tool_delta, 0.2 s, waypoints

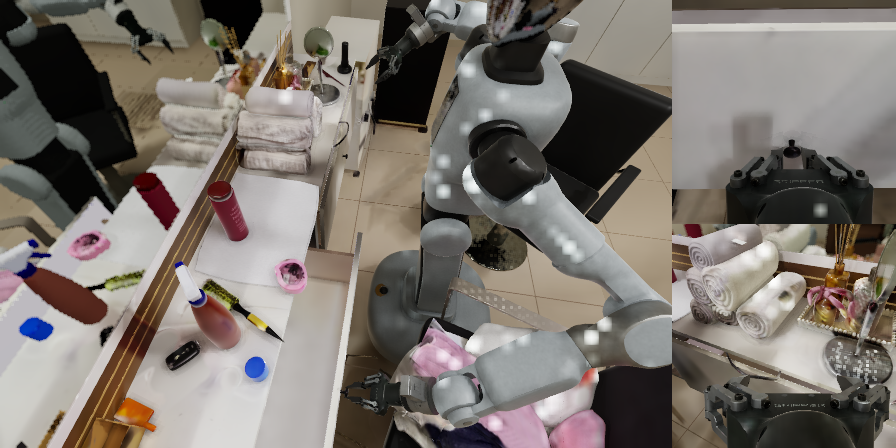R 123 644 1131, -76 61 -21, -25 2 97, 102. L 32 955 153, -76 64 13, 17 0 99, 22. Camera 1111, 0 81 59, 100 0 0

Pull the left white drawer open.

L487500485500499500479
